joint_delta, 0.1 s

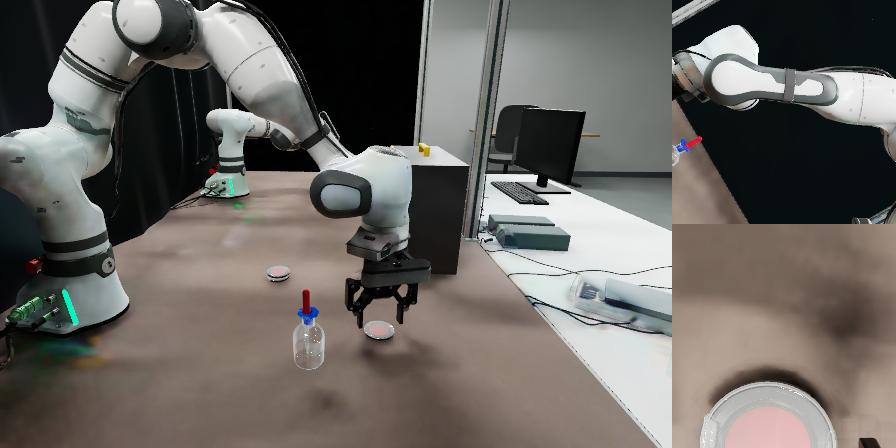R joints 3 35 -8 -110 8 144 68, 625 -562 24, 0 -1 -100, -97 -22 0, 80. L joints 52 99 -93 -143 -38 187 71, 425 75 326, 9 -99 8, -50 2 87, 81. Camera 557 -1227 462, -3 95 -32, 100 4 1

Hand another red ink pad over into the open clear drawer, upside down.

R498512502504502509498499 L500500500500500500500499
